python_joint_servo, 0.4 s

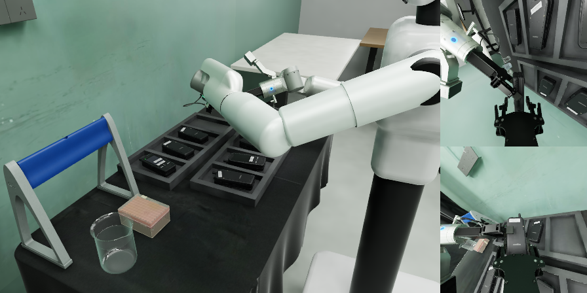R joints 18 24 -22 -100 66 33 -13, 565 -72 182, 78 54 -31, 33 -79 -52, 54. L joints -67 20 67 -63 58 -43 -13, 589 -48 202, 33 -79 -51, 19 59 -79, 52. Camera 46 928 650, 41 -76 -50, -88 -47 0
right.servo_j([0.310, 0.427, -0.381, -1.738, 1.151, 0.574, -0.224])
right.gripper.move(0.054)
left.servo_j([-1.174, 0.356, 1.171, -1.094, 1.008, -0.751, -0.225])
left.gripper.move(0.052)

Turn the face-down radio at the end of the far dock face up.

right.servo_j([0.310, 0.428, -0.381, -1.737, 1.150, 0.574, -0.222])
right.gripper.move(0.041)
left.servo_j([-1.178, 0.323, 1.182, -1.049, 1.033, -0.747, -0.202])
left.gripper.move(0.014)
